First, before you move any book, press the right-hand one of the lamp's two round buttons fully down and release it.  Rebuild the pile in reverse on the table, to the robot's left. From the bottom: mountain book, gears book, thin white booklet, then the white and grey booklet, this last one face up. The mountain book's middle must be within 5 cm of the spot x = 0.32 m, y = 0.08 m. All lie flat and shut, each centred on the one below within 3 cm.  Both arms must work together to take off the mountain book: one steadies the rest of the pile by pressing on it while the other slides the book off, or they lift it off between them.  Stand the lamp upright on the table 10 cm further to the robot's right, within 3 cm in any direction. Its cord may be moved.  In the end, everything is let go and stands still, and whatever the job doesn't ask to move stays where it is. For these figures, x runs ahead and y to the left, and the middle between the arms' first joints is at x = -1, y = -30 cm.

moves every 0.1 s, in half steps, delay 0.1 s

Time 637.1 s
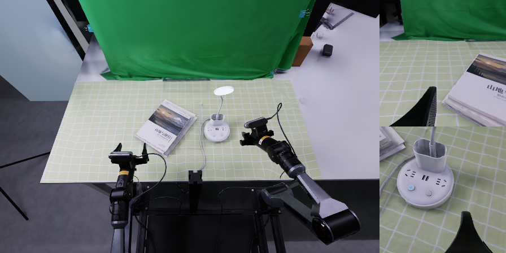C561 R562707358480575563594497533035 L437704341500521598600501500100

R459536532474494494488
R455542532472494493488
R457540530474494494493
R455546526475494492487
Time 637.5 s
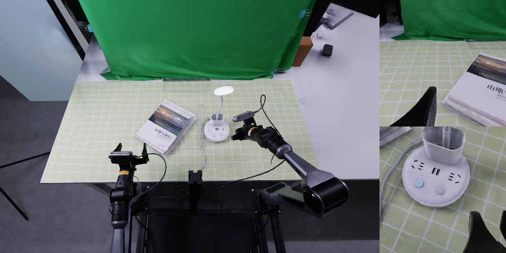C561 R555715363481585550593498538023 L437704341500521598600501500100

R454552522475496492488
R454554520475496492494
R469538513482498494500
R475530510487498493489
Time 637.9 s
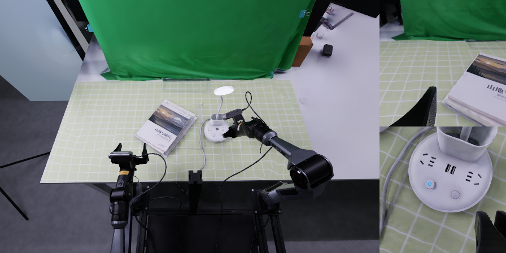C561 R549723366484591537592500540012 L437704341500521598600501500100

R477528508488498495489
R477528508488498495500
R483524508490498495500
R485520507492498495500
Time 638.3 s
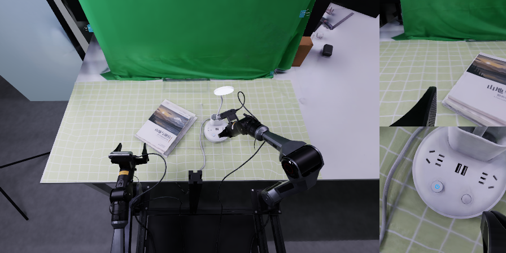C561 R545728367486594531591500541000 L437704341500521598600501500100

R487516507494498495500
R487514505494498495500
R489514505494498495500
R489514505494498495500
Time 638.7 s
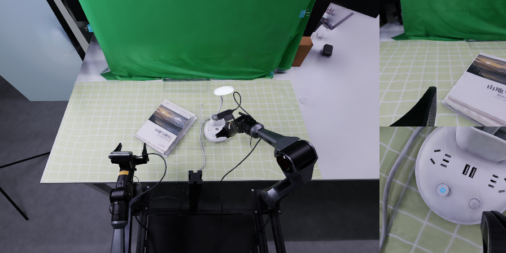C561 R543731368487595528591500542000 L437704341500521598600501500100

R491510505
R496506504
hold
hold
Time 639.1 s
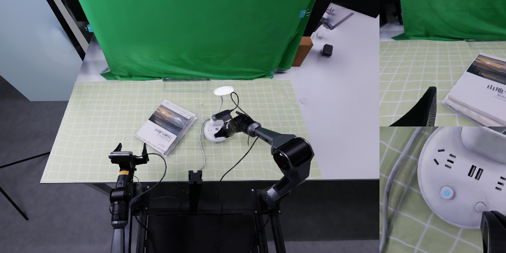C561 R542732368488596526591500542000 L437704341500521598600501500100

hold
hold
hold
hold
hold
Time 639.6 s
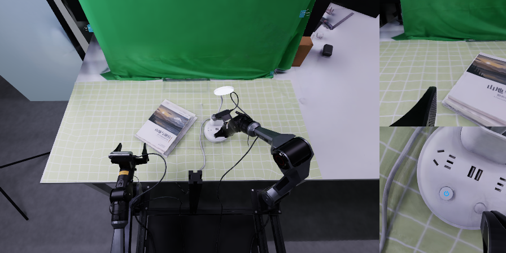C561 R542732368488596526591499542000 L437704341500521598600501500100

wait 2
R498506502
R495514506
R493520507
R491520509
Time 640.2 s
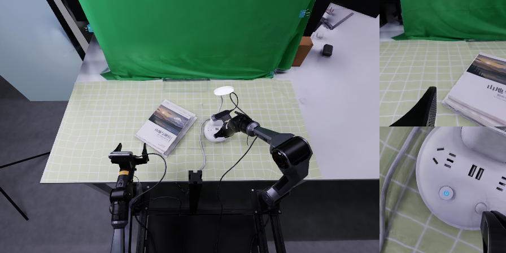C561 R542734368490596525591499542000 L437704341500521598600501500100

R493520509
R495520508
R500524500500500500500
R505526490496500498500
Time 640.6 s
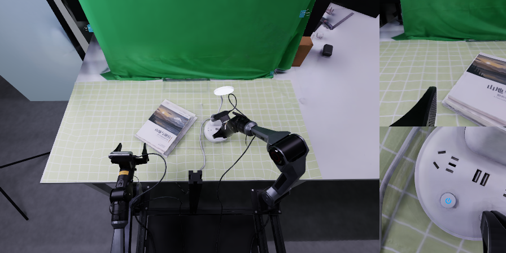C561 R541737369489596526591499542000 L437704341500521598600501500100

R509526485492500497500
R510528481492500497500
R512532479490500495500
R512536475488502495500
R515540473486502495500
R517542471487502493500
R517542471487500493500
R517542471487500493500
R517542471487500493500
R517542471487500493500
R517542471487500493500
R517542471487500493500
R517542471487502493500
R517542471487500493500
R503506486500500502516
R490470501513498511516
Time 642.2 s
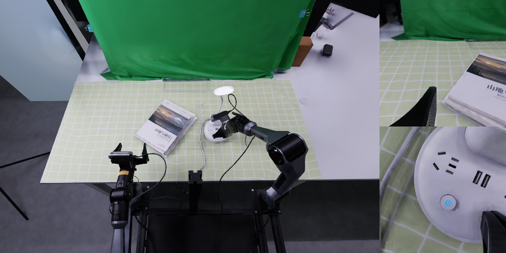C561 R541737370489596526591499542004 L437704341500521598600501500100

R460470500518496524524
R430470502521494534513
R438480502517494530507
R437480504521498532515
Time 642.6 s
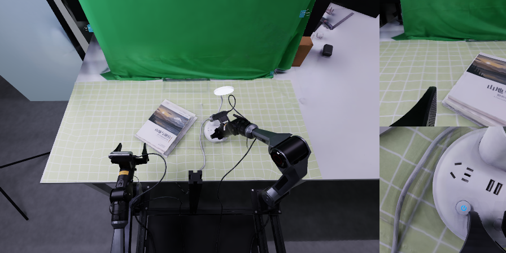C561 R533734369477592533589507545028 L437704341500521598600501500100

R433478508525502534514
R438472516533508535522
R448466523537514534516
R477468528540522524523
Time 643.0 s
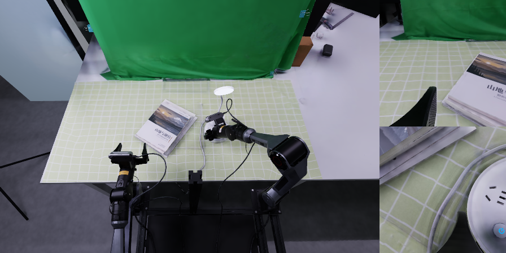C561 R523732371463581545588515545056 L437704341500521598600501500100

R501468532541528518516
R533474531540536504522
R557480531537540495515
R576486523534540485519
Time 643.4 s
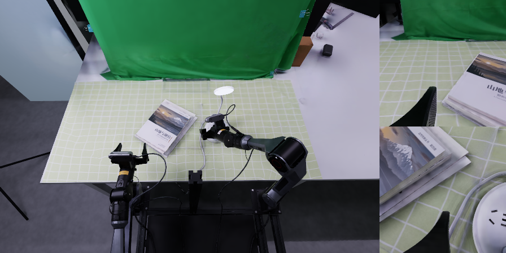C561 R524729375467567566593513534084 L437704341500521598600501500100

R587490516528542478512
R570500529520532480509
R550508541513522485500
R530512545507512491500
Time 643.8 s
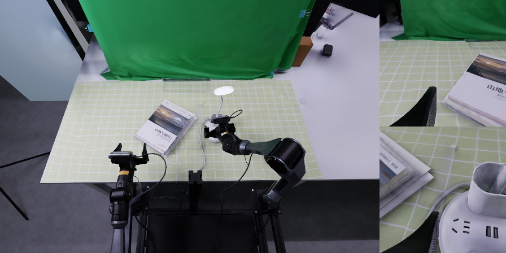C561 R533729379484561578598501519099 L437704341500521598600501500100

R518508546507508495500
R510502541506506497500
R507500533504504498500
R507500529
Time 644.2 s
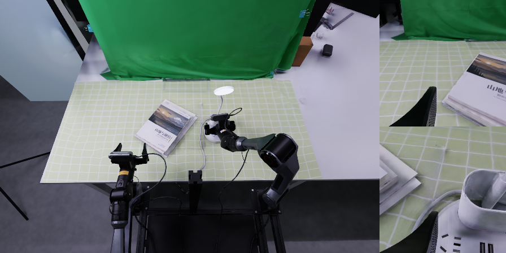C561 R534731385487561579599499517099 L437704341500521598600501500100

R508500525
R506502523
R506502521
R506502521
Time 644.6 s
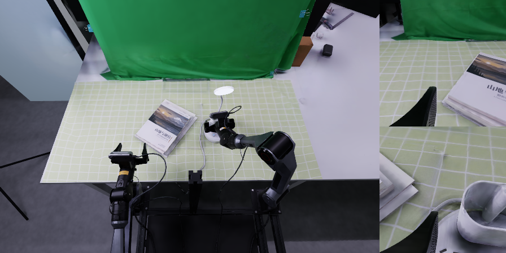C561 R534732388488560579599499516099 L437704341500521598600501500100

R507502515
R507500509
R508498505
R508498505
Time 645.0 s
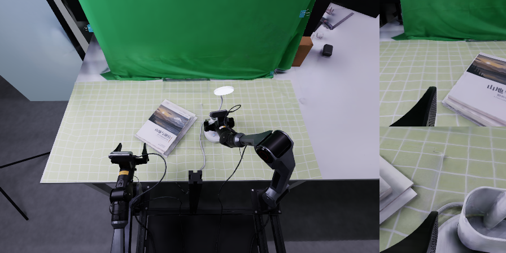C561 R534732389488560579599499516099 L437704341500521598600501500100

R508498505
R508498505
R508498505
R508498505
R506498505
R504498502
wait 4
R502498502502500500460
